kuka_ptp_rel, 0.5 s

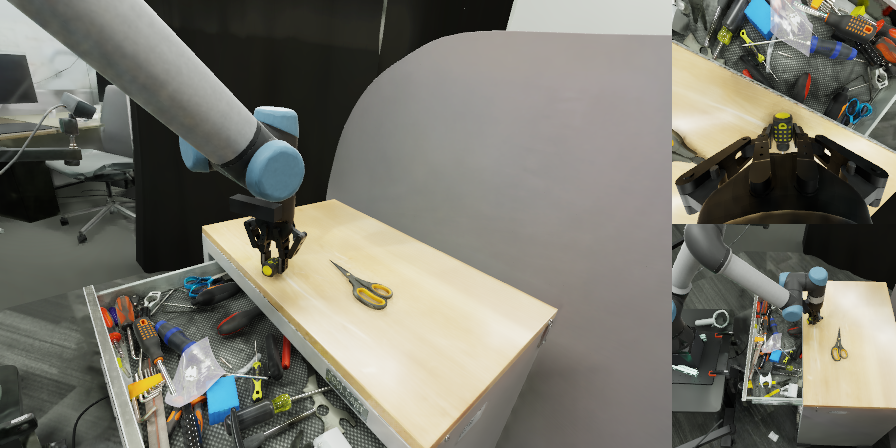R joints -179 -56 98 -133 -90 153, 625 143 26, 0 0 -100, -47 88 0, 29. Camera 318 -375 390, 61 68 -41, 77 -64 9

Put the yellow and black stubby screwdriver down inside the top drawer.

PTP_REL {A1 0.37, A2 -3.02, A3 0.40, A4 2.74, A5 0.00, A6 0.46}
GRIP(0.0)
